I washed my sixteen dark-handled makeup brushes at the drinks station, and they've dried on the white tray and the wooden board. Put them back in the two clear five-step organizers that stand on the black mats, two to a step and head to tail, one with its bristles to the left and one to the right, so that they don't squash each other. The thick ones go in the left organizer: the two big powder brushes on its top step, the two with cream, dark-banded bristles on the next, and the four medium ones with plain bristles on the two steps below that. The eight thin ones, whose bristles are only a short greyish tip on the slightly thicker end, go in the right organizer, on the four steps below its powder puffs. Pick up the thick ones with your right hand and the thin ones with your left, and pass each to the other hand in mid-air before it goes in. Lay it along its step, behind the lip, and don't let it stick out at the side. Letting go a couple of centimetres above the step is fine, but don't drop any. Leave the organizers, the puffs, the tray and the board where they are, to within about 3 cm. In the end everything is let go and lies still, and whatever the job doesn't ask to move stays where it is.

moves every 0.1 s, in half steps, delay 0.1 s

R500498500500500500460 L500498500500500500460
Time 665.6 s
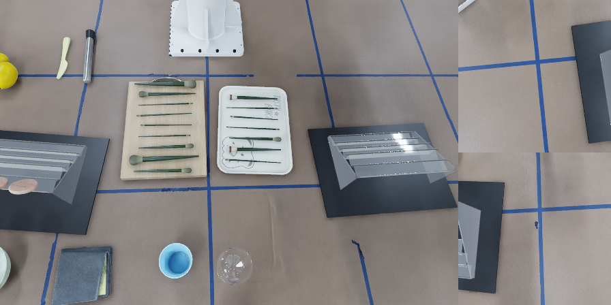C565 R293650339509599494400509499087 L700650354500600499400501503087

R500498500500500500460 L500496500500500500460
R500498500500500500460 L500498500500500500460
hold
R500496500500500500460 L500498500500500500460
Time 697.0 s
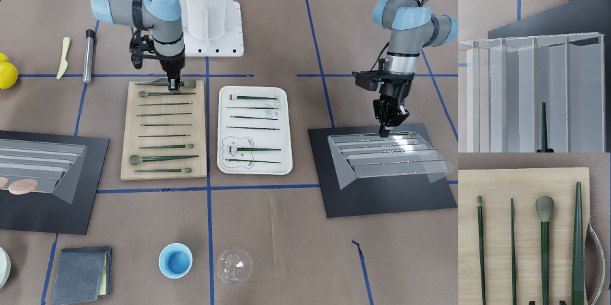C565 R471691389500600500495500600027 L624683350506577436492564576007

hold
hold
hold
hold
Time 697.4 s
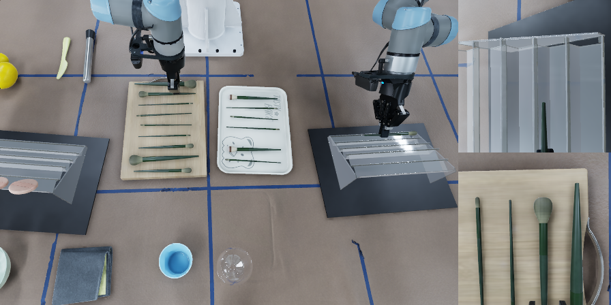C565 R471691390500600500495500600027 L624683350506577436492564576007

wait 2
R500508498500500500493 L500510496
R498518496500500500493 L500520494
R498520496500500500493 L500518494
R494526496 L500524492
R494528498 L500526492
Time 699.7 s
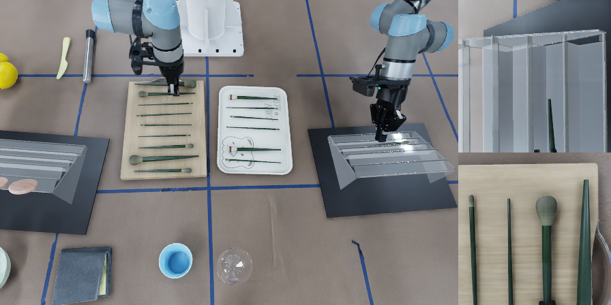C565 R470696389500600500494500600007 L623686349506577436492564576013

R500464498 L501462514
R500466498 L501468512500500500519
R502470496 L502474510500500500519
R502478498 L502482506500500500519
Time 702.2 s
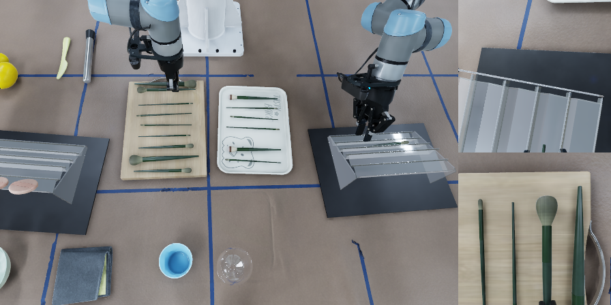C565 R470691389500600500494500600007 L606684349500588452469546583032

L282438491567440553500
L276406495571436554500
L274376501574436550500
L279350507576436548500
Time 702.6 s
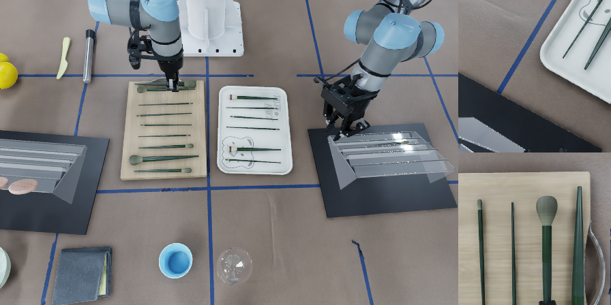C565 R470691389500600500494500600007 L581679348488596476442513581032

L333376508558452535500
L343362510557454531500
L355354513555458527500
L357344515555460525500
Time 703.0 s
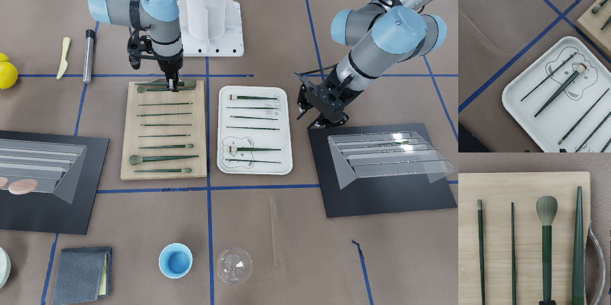C565 R470691389500600500494500600007 L558663349474597498426481564032

L367344517551462523500
L387360516545468518500
L417390514533476514500
L446428507522484509500
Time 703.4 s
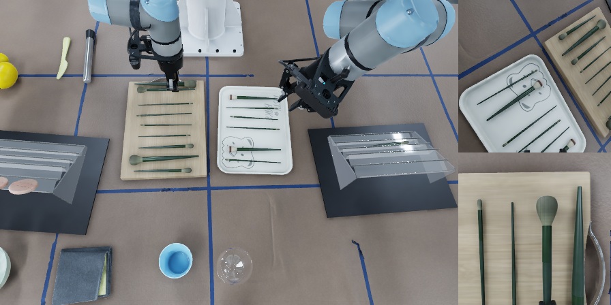C565 R470691389500600500494500600007 L542645351464592514420462546032

L470456505512492505500
L484478501506496502500
L492490500
L496494500
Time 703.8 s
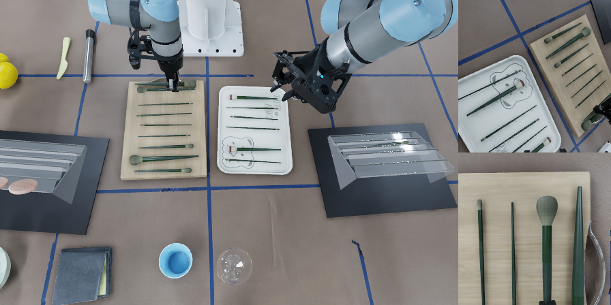C565 R470691389500600500494500600007 L537638351461590518419456539032

hold
hold
R506498496498498498493
R529490489496488494493
R559480477493476486493
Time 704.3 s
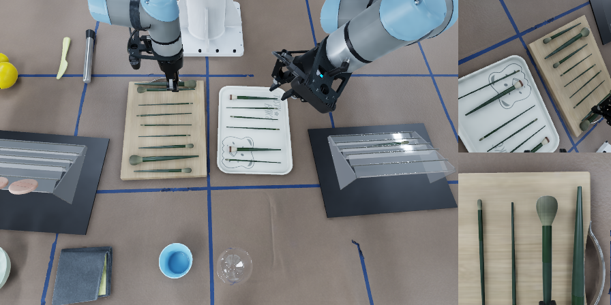C565 R470691389500600500494500600007 L537638351460590519419456539032

R598464463487462477493
R637444447480446469493
R667424434472434463493
R694402424462424458493
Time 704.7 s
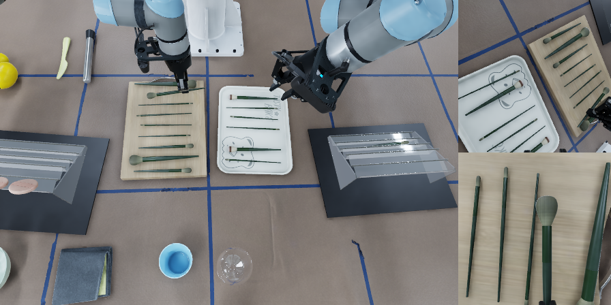C565 R480687386509600496480506598007 L537637351460590519419456539032

R710380418454418456493
R718362417446416455493
R667388436458436466493
R663376438454436468493
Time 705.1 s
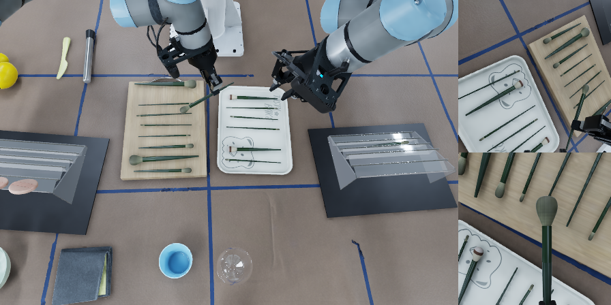C565 R504675377530594486453528584007 L537638351460590519419456539032

R659366440450438467493
R661354438444438467493
R657346442441440469493
R641354447443446471493
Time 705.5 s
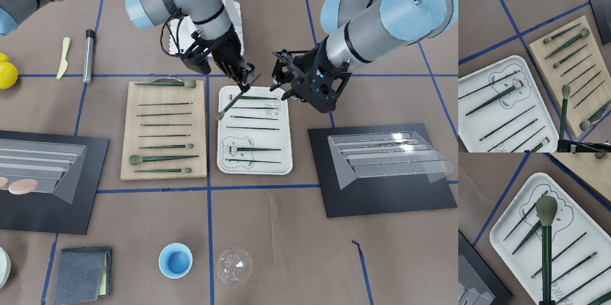C565 R524659370547585478439550561007 L537638351460590518419456539032

R614372458451456478493
R584402468463468484493
R553434479477480489493
R531460486486490493493
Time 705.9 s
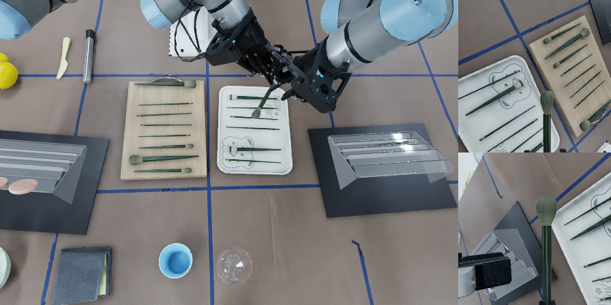C565 R538644364560575472435566536007 L537638351460590518419456539032

R516478491492494496493
R508488494
R504492496
R502494496
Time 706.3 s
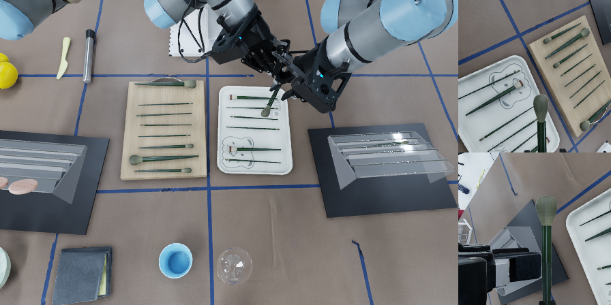C565 R541641363563572471435569531007 L537638351460590518419456539032

R502496498
hold
hold
hold
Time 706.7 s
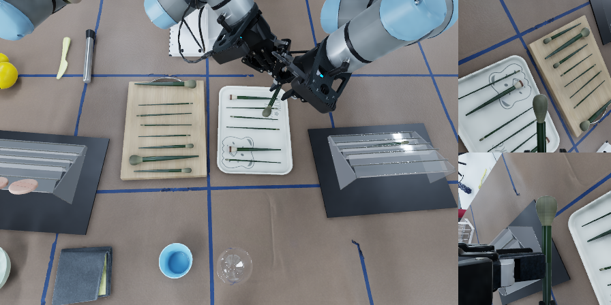C565 R541640363563572470435570531007 L537638351460590518419456539032

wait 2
L498508502500500500491
L496514506500500500491
L496518506500500500491
L496524508
L496524508500500500495
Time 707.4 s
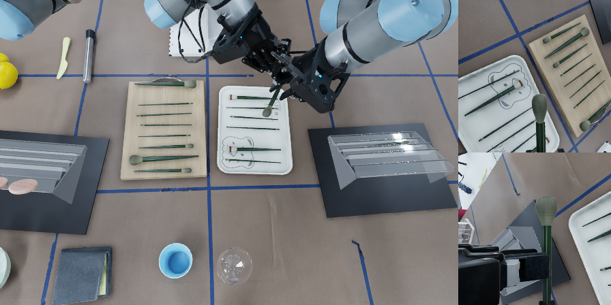C565 R541640363563572470435570530007 L536639352460590519419456539026

L496520506
L498516506
L498512504
L500510502500500500477
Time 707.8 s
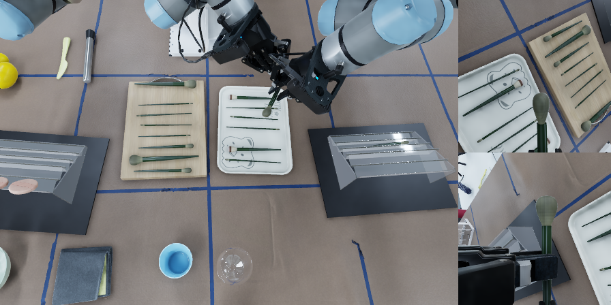C565 R541640363563572470435570531007 L536641353460590519419456539023

L500506500500500500477
L500504500500500500477
hold
R500500500500500500520 L500502500500498498485
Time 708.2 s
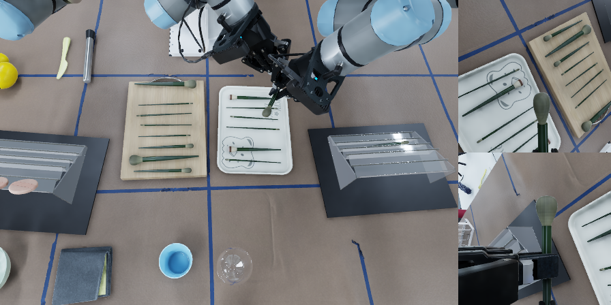C565 R541640363563572470435570531007 L536641353460590518419456539012

R500500500500500500520 L500502500502500500491
R500500500500500500520 L500502500502500500491
R500500500500500500520 L500502500502500500491
R494492504500500500515 L502494500
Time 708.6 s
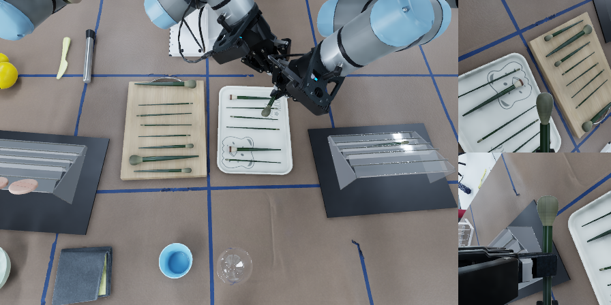C565 R541640363563572470435570531019 L536642353460590519419456539009

R488484505 L504486498
R480476509 L508474496
R475474511 L512464493
R480478509 L510468493
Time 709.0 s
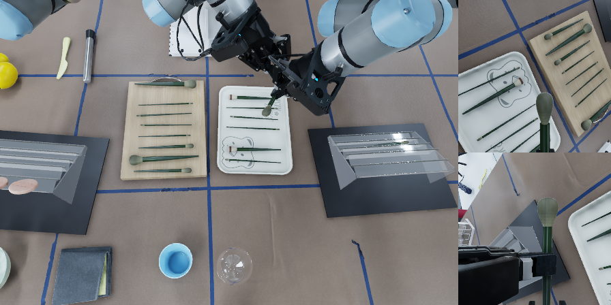C565 R540639364563572470435570531027 L536641353460590520419456538009

R486486505 L508476494
R490492503 L504484496
R494496502 L502490498
R496498500 L502492498
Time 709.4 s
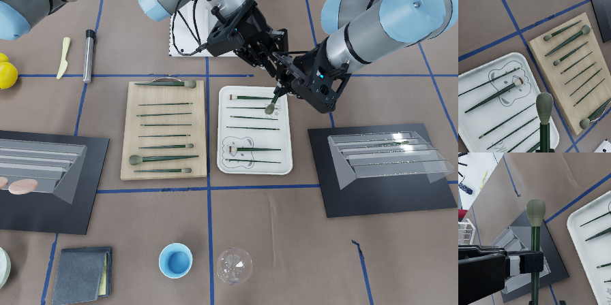C565 R538637365563572470435570531027 L537638352460590520419456538009

L500494498
L500494498
hold
hold
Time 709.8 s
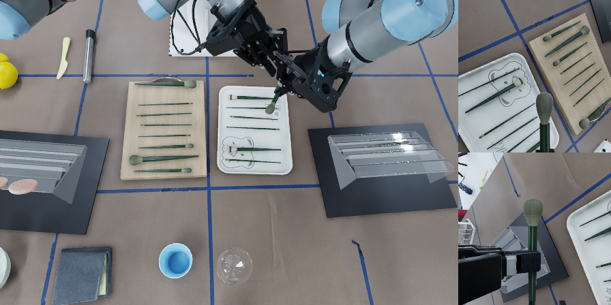C565 R538637365563572471435570531027 L537638352460590519419456538009

hold
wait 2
L506508498498502498491
L524528495490508498491
L553554489482516493491
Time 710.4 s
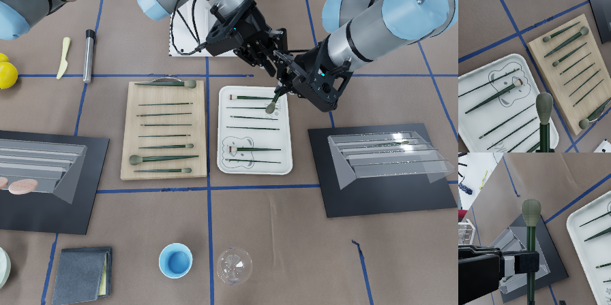C565 R538636364563572470435570531027 L537637352460590519419456539009

L587588484470528491491
L623616482461542486491
L657638480453554482491
L687652481447564475491
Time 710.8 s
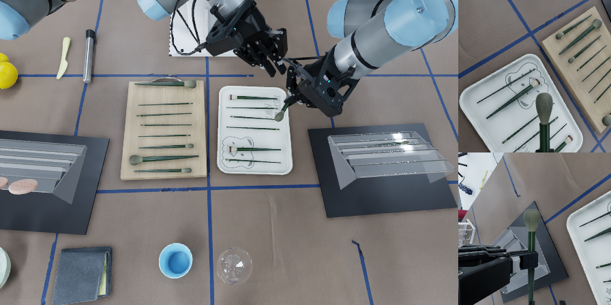C565 R538636364563572470435570531027 L547646350465593513422464551009

L711658484443572469491
L669622490457556474491
L680616495457560470492
L690608499460564466491
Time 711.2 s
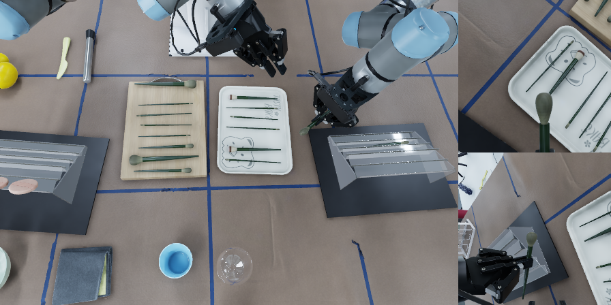C565 R538637364563572470435570531027 L569664347477597499437485576009

L708606504458570462492
L716598509458574458492
L710584512462572456492
L691566516468564458492
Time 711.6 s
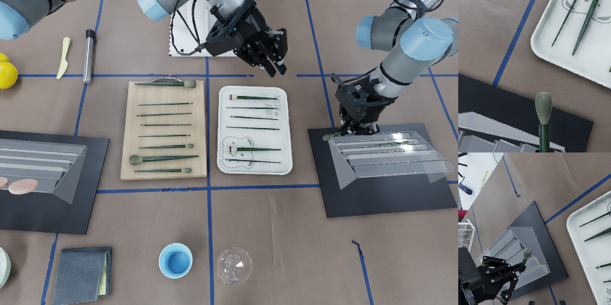C565 R538637364563572470435570531027 L593676347490599487460508591009

L659550516474554465492
L619534514481540473492
L578522510489526481492
L546512508495514490492
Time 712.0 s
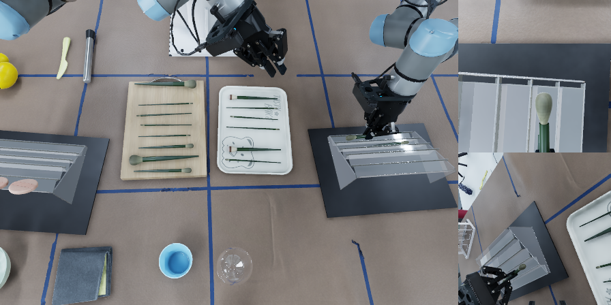C565 R538637364563572470435570531027 L612682349500597476484524596009

L524508505498508494491
L512506505
L506504502
L504504502
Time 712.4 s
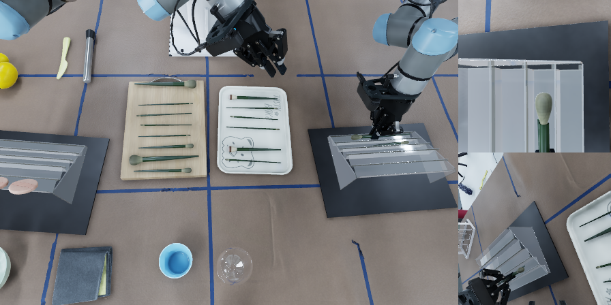C565 R538637364563572470435570531027 L616683349502597474490526596009

L502504502
hold
hold
hold
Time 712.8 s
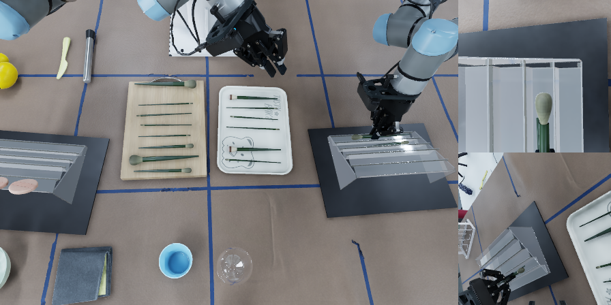C565 R538637364563572470435570531027 L617684350503597474490526596009

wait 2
R492512496504504502500
R473544485514512509500
R440590465527526519500
R395642443543544530500
R348684424556564541500
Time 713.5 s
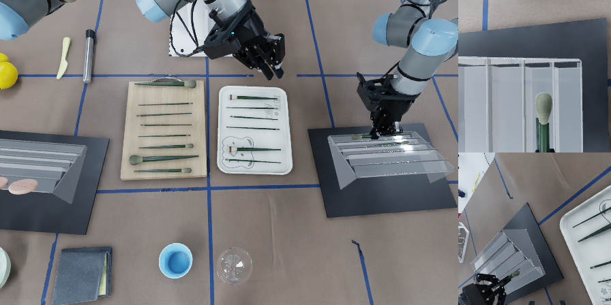C565 R535641363560575471435566537027 L617684350503597475490526596009

R367654435548554534500
R333668430554570539500
R303674428558582543500
R335638442546568536500
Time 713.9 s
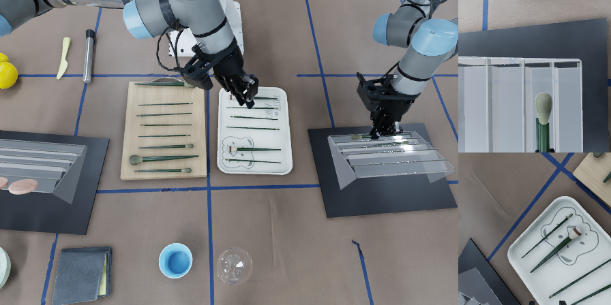C565 R519661355541589477439545565027 L617684350503597475490526596009

R309642442548582540500
R294636448548588542500
R284628451546594542500
R296612460542590540500
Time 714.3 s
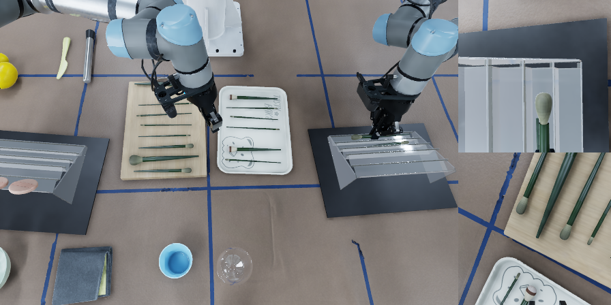C565 R497678348519597487459520589027 L617684350503597475490526596009

R335584470532574532500
R387554480521550523500
R430532489511530515500
R460516494506516508500
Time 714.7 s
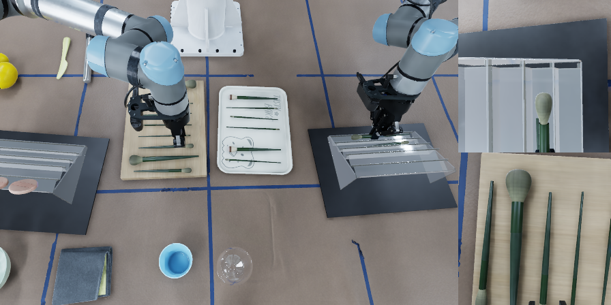C565 R477689344503600498488502599027 L617684350503597475490526596009

R478508495502508504500
R486504497
R490504498
R494502498
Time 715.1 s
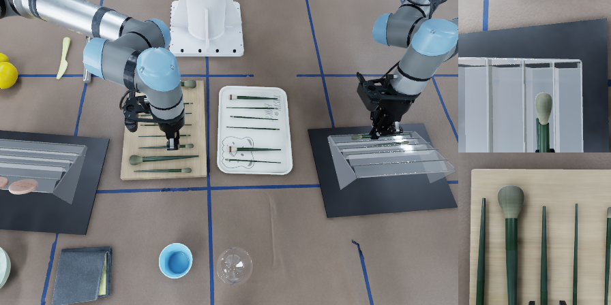C565 R474691344500600500492500600027 L617684350503597474490526596009

R496502498
hold
hold
hold
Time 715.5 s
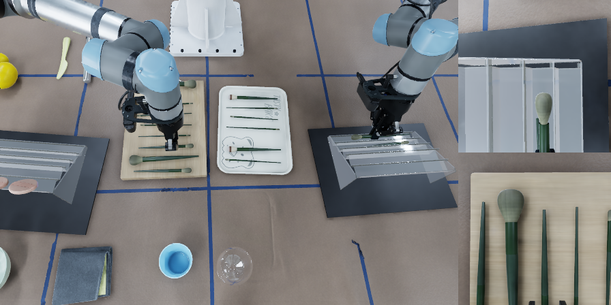C565 R473691343500600500493500600027 L617684350503597475490526596009

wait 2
R502508500500500500492 L502510500
R502518498500498500492 L502520498
R502528498500498500492 L502528498
R504532498 L500534498
R504528500 L498530498
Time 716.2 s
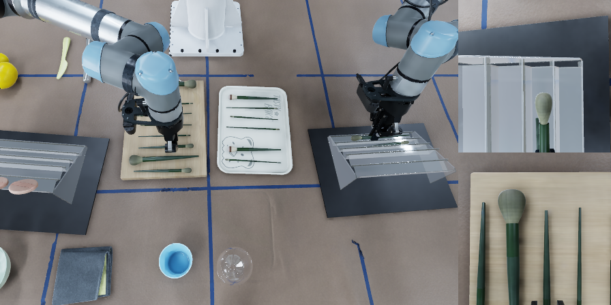C565 R472693343500600500493500600021 L617685349503597475490526596009

R506522500 L498526498
R506516502 L498520498
R506510502 L498514500
R504506502 L500510500
